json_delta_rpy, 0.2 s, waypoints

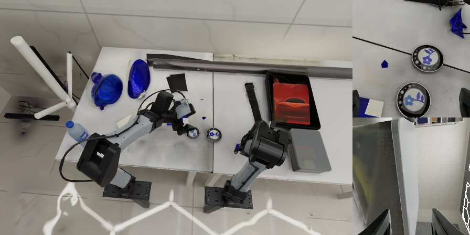R 249 -491 86, 5 -99 -14, -5 -15 99, 39. L 301 -32 155, 28 -77 -57, -94 -34 0, 93. Camera -137 0 931, 50 3 -87, 8 -100 0

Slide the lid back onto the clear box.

{"right": {"position": {"x": -13.4, "y": 15.0, "z": 2.3}, "rotation": {"roll": 0.6, "pitch": 2.2, "yaw": -2.2}, "grip": 0.50}}
